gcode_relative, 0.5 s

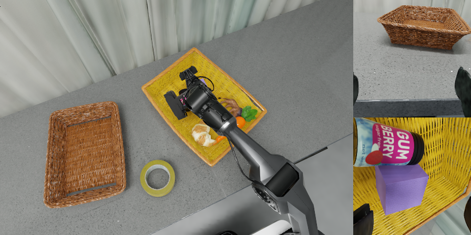R 567 -233 108, 57 -33 -75, 82 17 55, 88. L 181 275 69, 99 -8 -13, -8 -100 2, 98. Camera 225 4 760, 37 -18 -91, -43 -90 0

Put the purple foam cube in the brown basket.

T1 G91 G1 X7.7 Y-8.2 Z-30.4 A1.4 B3.1 C0.0 S89.7
